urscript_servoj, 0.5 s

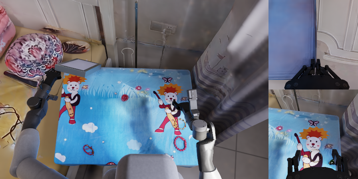R joints -6 21 -2 -124 26 61 -9, 466 -234 209, 79 9 -60, 14 -99 3, 72. L joints -38 53 50 -48 113 12 23, 654 455 214, 96 -23 -17, 23 97 -1, 3. Camera 25 36 1281, 42 -1 -91, 1 -100 2
servoj([-0.1067, 0.3615, -0.0325, -2.1614, 0.4590, 1.0697, -0.1614]) # right
rq_move(0) # right
servoj([-0.6659, 0.9193, 0.8674, -0.8397, 1.9679, 0.2178, 0.3968]) # left
rq_move(245) # left

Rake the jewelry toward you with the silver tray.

servoj([-0.6531, 0.9233, 0.8656, -0.8407, 1.9622, 0.2326, 0.3997]) # left
rq_move(250) # left
